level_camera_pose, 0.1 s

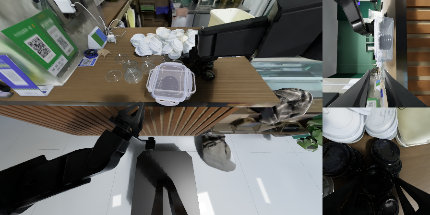R 221 307 473, 32 83 45, 95 -29 -15, 80. L -72 267 154, 45 0 89, 0 100 -1, 31. Base. Camera 338, -1 87 50, 100 1 0
R555577368532583545595471485080 L482567289545500589500600499031 B500500500

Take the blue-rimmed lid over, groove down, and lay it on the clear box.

R556577368532583545595471485081 L482567289545500589500600499032
